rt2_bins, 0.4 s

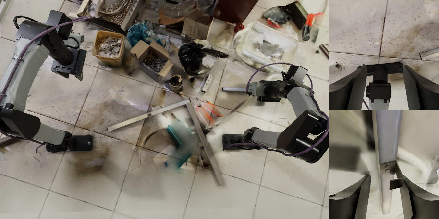R 240 -540 23, 26 0 -96, 96 -5 26, 43. L 261 330 180, 1 0 -100, -19 -98 0, 53. Camera -1 4 923, 17 -4 -99, -1 -100 4

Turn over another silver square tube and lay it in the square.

0 128 128 129 128 128 128 132 128 128 128 128 128 128 98
